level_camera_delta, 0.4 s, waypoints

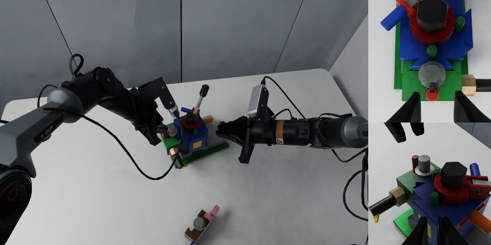R 97 553 343, -86 42 28, 31 -1 95, 10. L -60 546 358, 46 87 19, 40 -1 -92, 28. Camera 710, 0 83 55, 100 0 0

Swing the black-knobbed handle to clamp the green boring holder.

R488492601490549480542 L510444459519473469499
